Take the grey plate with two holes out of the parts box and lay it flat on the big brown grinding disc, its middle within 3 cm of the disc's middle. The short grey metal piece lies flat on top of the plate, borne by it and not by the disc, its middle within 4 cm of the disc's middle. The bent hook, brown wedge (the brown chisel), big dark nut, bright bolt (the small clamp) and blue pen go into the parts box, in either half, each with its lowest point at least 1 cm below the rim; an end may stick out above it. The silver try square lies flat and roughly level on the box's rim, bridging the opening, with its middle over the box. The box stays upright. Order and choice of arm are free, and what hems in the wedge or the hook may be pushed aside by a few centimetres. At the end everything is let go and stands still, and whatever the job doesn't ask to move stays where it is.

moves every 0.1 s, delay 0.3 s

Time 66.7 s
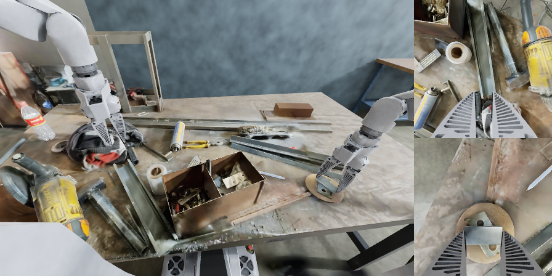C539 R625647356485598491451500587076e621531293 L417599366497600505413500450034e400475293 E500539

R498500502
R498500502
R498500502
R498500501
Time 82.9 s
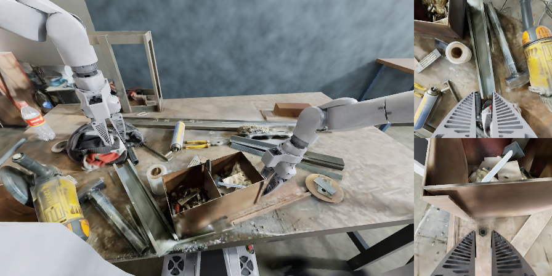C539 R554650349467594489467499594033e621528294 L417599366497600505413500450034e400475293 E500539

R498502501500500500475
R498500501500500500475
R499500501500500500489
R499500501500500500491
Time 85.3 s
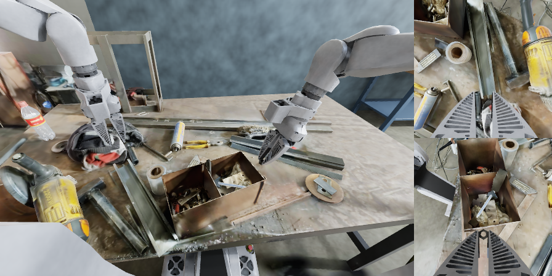C539 R545606351467594492474499597017e623515292 L417599366497600505413500450034e400475293 E500539

R472553496
R484550495e488531512
R492537496e494526504
R498529495
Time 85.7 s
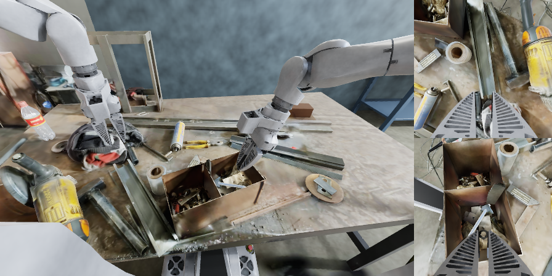C539 R528618352467594493474498597017e616517302 L417599366497600505413500450034e400475293 E500539

R499514498
R498505499
R499502499
hold
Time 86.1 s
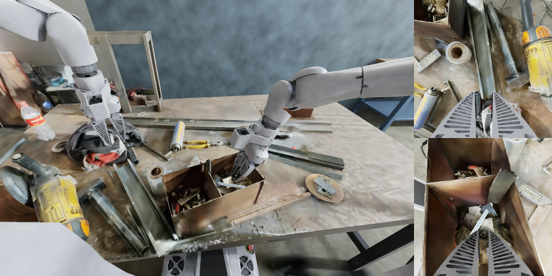C539 R525631351467594492474499597017e613525304 L417599366497600505413500450034e400475293 E500539

hold
hold
hold
hold
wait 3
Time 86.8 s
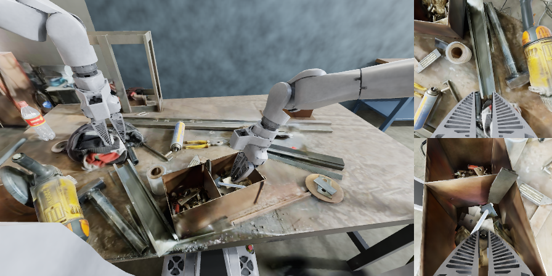C539 R525632351467594492474499597017e613526305 L417599366497600505413500450034e401475293 E500539

R500500500500500500514 L508502502
R500499500500500500514 L517504505
R500489500500500500512 L535510509500506499500
R500478500 L547514512500511499500
R507459502500500497500 L554519513500519500508
R513445504501500495500 L556522515501525501508
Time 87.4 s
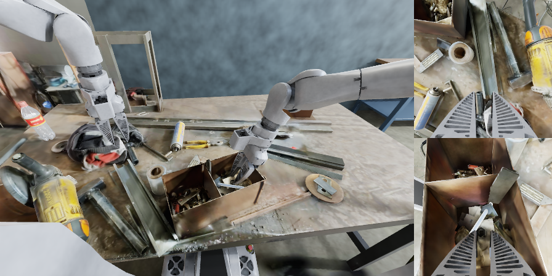C539 R525631350467594492474499597028e613525304 L422600368497600505413500451034e403475296 E500539

R527440509504498489500 L558526513500527501510
R540442511506496484500e501465499 L558528512499527501507
R553452515508496482500e502467495 L557531511499527502509
R558462515507496482500 L557533511500527501507e539531529
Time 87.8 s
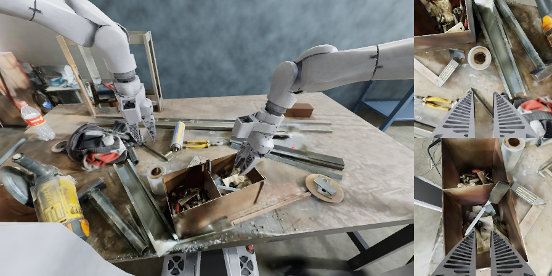C539 R529617351473596492472500596029e614517304 L444605375500600508403502476041e414477306 E500539

R564471515507496482500 L555539509500527501509e538537526
R565476517507496482500 L550545506499527501507
R561482514505496487500 L540550503498521501506
R556484514504497491500e511483480 L531551502498515501500
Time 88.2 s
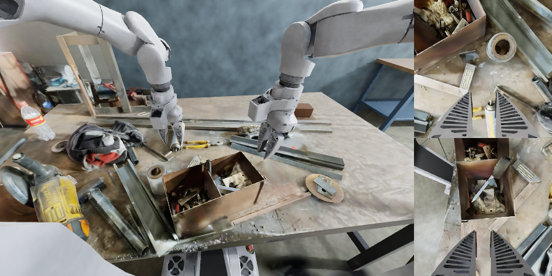C539 R551601356498600500466500594029e615506302 L467615383502599510401501514051e431486318 E500539

R543489510502499496500e510484482 L517542500499508500500
R528489513 L509531497
R513493508 L502516500
R504497502 L502506501
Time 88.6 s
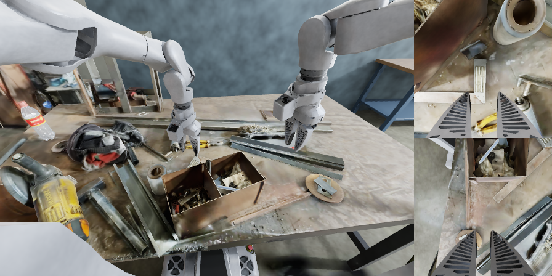C539 R576597360515599505462501592029e619500296 L481633386503600509408500539057e445500324 E500539

R501498500 L500501502
hold
hold
hold
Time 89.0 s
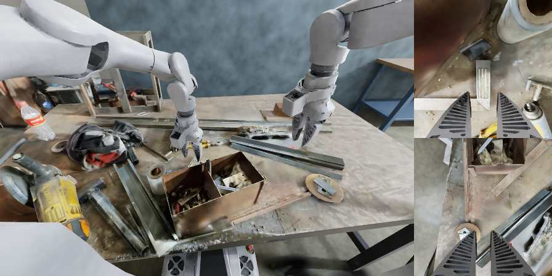C539 R580595362515599507462500592029e621498293 L483639385504600508409500541057e447504325 E500539

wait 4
L501508500
L502516501
L502523501
L501527500
L501523499
L501517499
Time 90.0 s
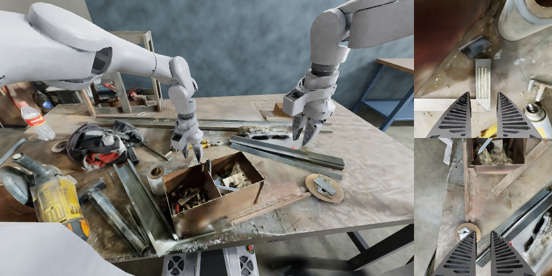C539 R581594362515599507462500592029e621498293 L483642386504600509409500541057e448507326 E500539

L501513500
L500512500
L500509500
L499506500
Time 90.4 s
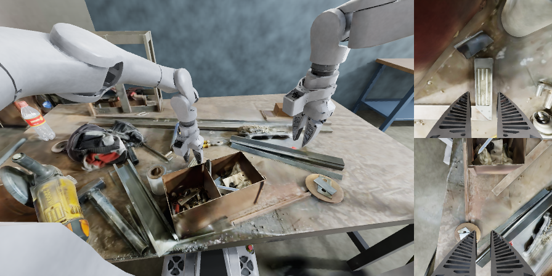C539 R581594362515599507462500592029e621498293 L484650387504600508409500541057e452512326 E500539

L499502499500500501466
L499500499500500501466
L500500499499499500482
L501500498499500500487
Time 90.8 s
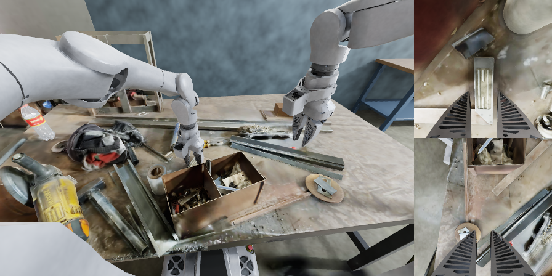C539 R581594362515599507462500592029e621498293 L484653387504600509409500541050e453515326 E500539

L500500497499500500487
L500500497499500500487
L500500497
L500500497
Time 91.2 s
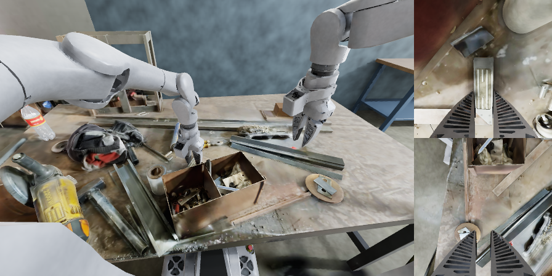C539 R581594362515599507462500592029e621498293 L484653388504600509408500540038e454515326 E500539

L499501497
L499501497
L500500498
L500500498
L500500498
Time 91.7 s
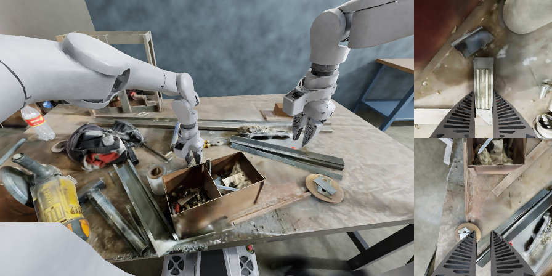C539 R581594362515599507462500592029e621498293 L484653387504600508408500540038e454515326 E500539

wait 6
L499490501
L497481503
L497465507
L499455509501498500490
L500449509501495500490
L499448506501493500490
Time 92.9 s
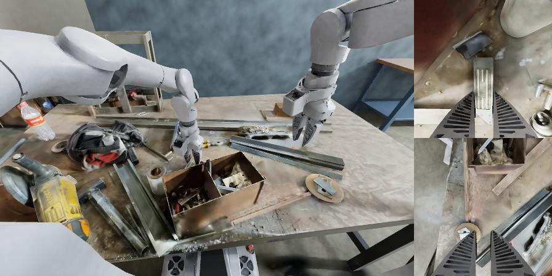C539 R581594362515599507462500592029e621498293 L483648387503600507408500540038e453512326 E500539

L499448501501492500490
L499448498501491500490
L498450493502490500490
L496452488502490500490e467464487
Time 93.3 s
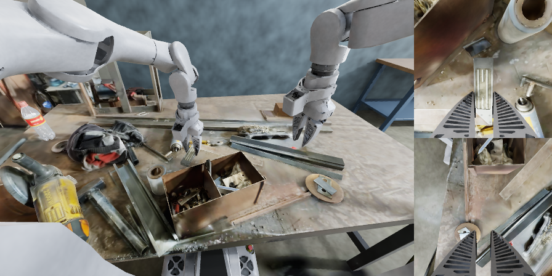C539 R581594362515599507462500592029e621498293 L483630387502600507406500533038e449501325 E500539

L494457479502490499490e461465483
L493463472502490499490
L491470466502490500490
L491474463502490500490
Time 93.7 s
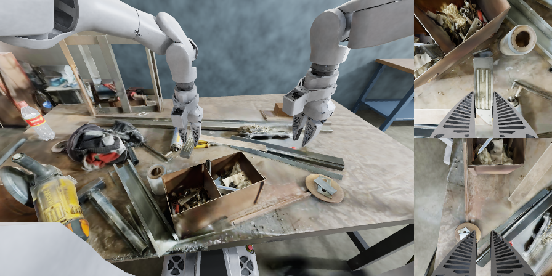C539 R581594362515599507462500592029e621498293 L482612381501600507402500521038e440488320 E500539

L490481460502491499490
L490485459502492499490
L489490458501495499490
L489494458
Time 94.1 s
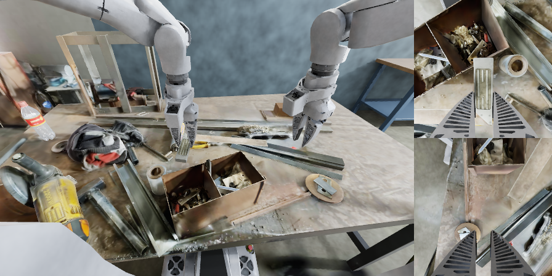C539 R581594362515599507462500592029e621498293 L479602365500600508400499508038e426476312 E500539

L490503458
L490509459
L491518468
L493523477
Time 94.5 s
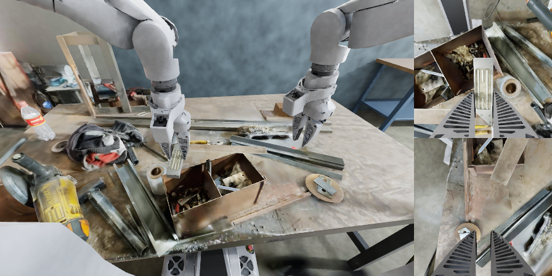C539 R581594362515599507462500592029e621498293 L474600346500600507400500503038e415471303 E500539

L497521489
L500516496
L501512501
L501511502
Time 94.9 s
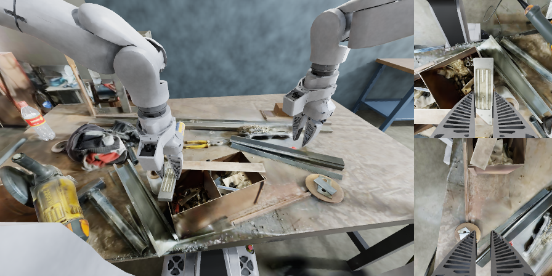C539 R581594362515599507462500592029e621498293 L470608333500600508400500503038e408472299 E500539

L501506503e505499504
L501503503e505498502
L501499505
L501499505
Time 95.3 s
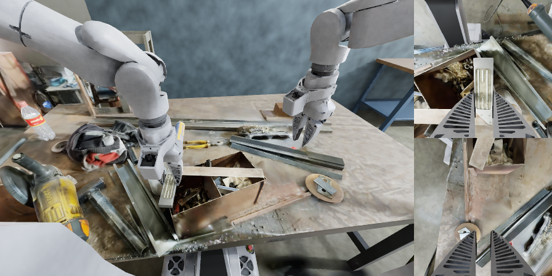C539 R581594362515599507462500592029e621498293 L470613332500600507400500503038e408475301 E500539

L501499505
L501499504
L501499504
L501499505
L501499504
L501499504
L501499504
L501499504
L501499504
L501500503
L500500502
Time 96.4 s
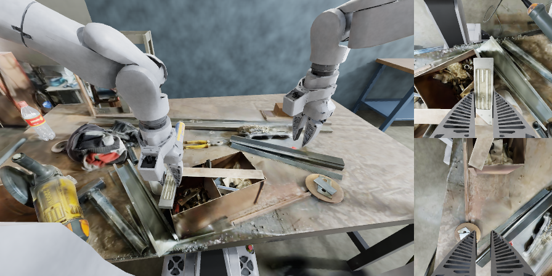C539 R581594362515599507462500592029e621498293 L470613332500600508400500503038e409474301 E500539

hold
hold
hold
hold
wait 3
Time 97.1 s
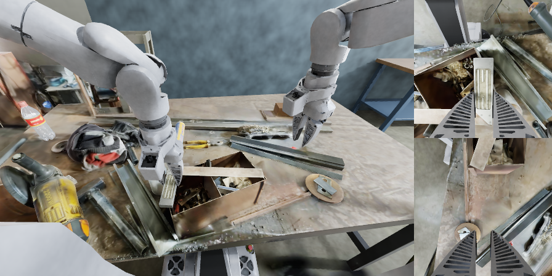C539 R581594362515599507462500592029e621498293 L470613333501600508400500503038e409474301 E500539

L500499501500500500518
L500499501500500500518
L500490500500500500515
L500481500
L500467498
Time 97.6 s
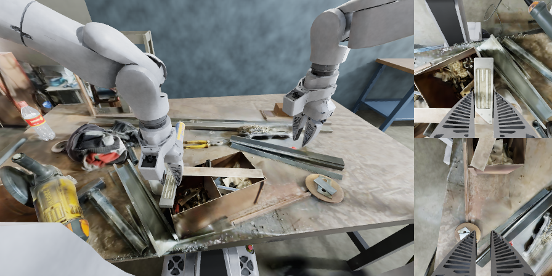C539 R581594362515599507462500592029e621498293 L470613333501600509400500503045e409474300 E500539

L500458498
L501462500
L500470502
L500484500e504488491
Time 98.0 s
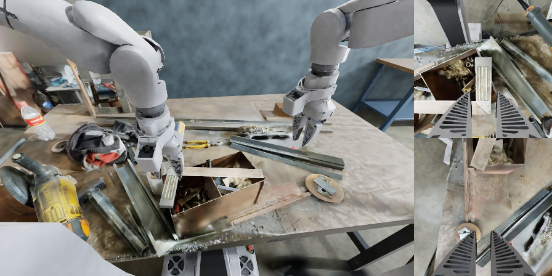C539 R581594362515599507462500592029e621498293 L470604333501600509400500502054e408470297 E500539

L500493500e505492496
L500498499
hold
L500500498
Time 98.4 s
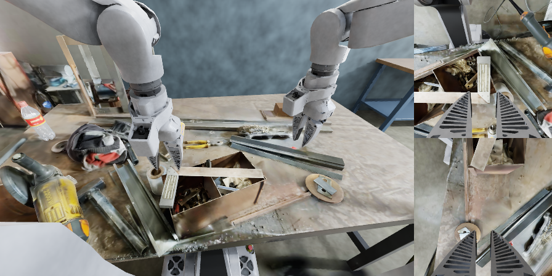C539 R581594362515599507462500592029e621498293 L471594333501600509400500502054e407465291 E500539

L500500498
L500500497
L500500497
L500500497
L501501497
L501501497
L500501498
L500500498
L500500498
L500501498
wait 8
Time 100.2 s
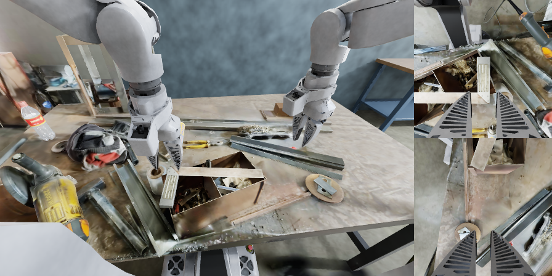C539 R581594362515599507462500592029e621498293 L470594333501600509400500503054e408465291 E500539

done
